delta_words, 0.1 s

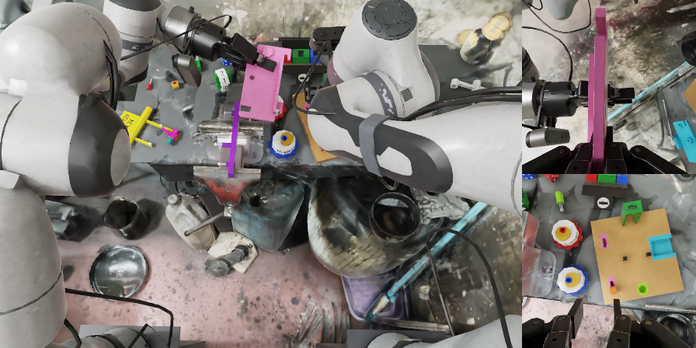R 156 686 457, -2 96 27, 100 0 8, 36. L 21 626 514, 92 12 -38, 0 95 30, 9. Camera 922, 1 92 39, 100 -1 0

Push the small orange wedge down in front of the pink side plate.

R right 10 down 43 away 3 tipnear 6 ccw 5 tipright 2 open 1 L right 0 tipaway 0 close 9
